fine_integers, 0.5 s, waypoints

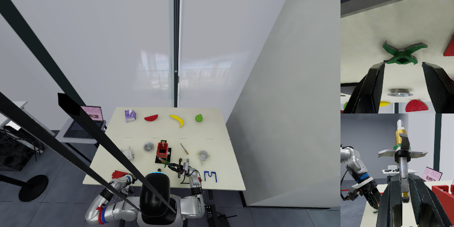R 225 -37 175, 17 90 40, 98 -20 3, 9. L 202 219 27, 48 -16 -86, 31 95 -1, 43. Camera -76 -66 1005, 67 3 -74, 1 -100 -3
22487,-3666,17465,-9982,-8468,-15642,949,20182,21922,2666,4071,25888,-1183,4292

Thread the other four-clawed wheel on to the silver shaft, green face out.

22483,-3661,17460,-9980,-8469,-15621,0,20559,21741,1575,4091,25922,-1151,3903
